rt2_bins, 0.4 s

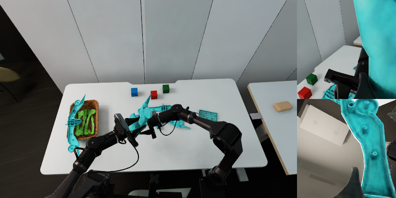R 221 103 294, -16 94 -30, -87 -28 -41, 62. L 194 76 392, 49 -86 -15, -87 -48 -8, 40. Camera -147 49 1095, 56 -2 -83, -6 -100 -2

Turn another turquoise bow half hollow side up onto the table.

0 127 136 125 128 128 128 97 128 128 128 128 128 128 255
